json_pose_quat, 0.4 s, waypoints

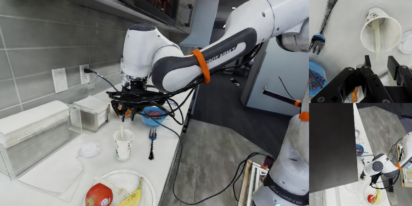R 572 262 193, 25 -14 -96, 47 88 -1, 34. Camera 198 637 500, 51 -76 -40, -80 -60 11
{"arm": {"position": [0.572, 0.262, 0.193], "rotation": [0.141, 0.238, 0.960, -0.038], "gripper": 0.034}}

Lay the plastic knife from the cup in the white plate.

{"arm": {"position": [0.594, 0.272, 0.188], "rotation": [0.149, 0.255, 0.955, -0.041]}}
